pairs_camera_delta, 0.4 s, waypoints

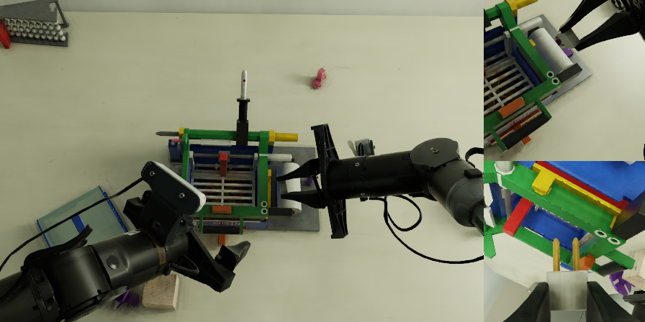R 71 38 754, -82 13 56, 18 98 4, 23. L -40 87 644, 54 -12 83, 76 50 -42, 99. Camera 849, 4 -42 -91

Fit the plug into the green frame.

R: position x=-18 y=+9 z=-3 rotation rx=-19.3 ry=-3.9 rz=+8.2 grip=-23 | L: position x=+0 y=+0 z=+0 rotation rx=-0.1 ry=+0.2 rz=+0.0 grip=+1
